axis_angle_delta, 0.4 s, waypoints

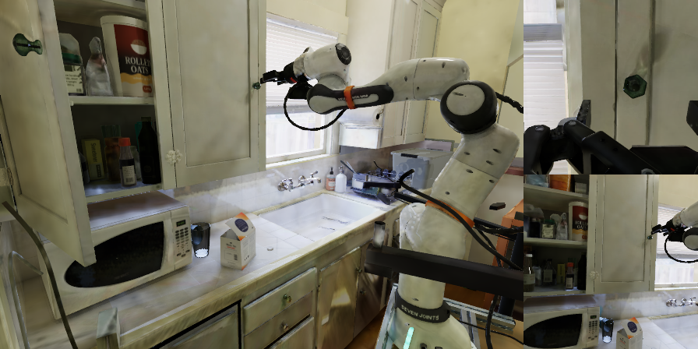R 607 -174 729, 95 -26 -18, 27 96 1, 88. Camera 1 806 632, 53 -81 -24, -84 -55 0

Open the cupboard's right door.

position: 3.5 -0.6 -0.6; rotation: 0.38 -0.14 0.91 0.1; gripper: 7.1
